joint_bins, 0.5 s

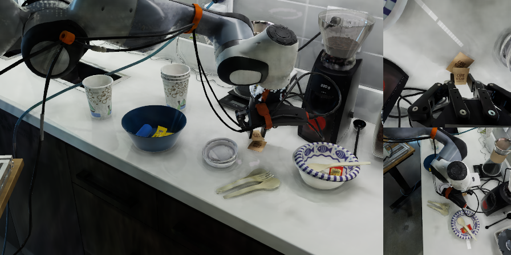R joints 5 57 5 -57 17 115 -92, 771 186 33, -2 35 -94, -100 -7 -1, 33. Camera 532 -823 672, 5 85 -52, 100 -6 0

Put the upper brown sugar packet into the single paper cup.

128 113 128 112 129 130 129 91
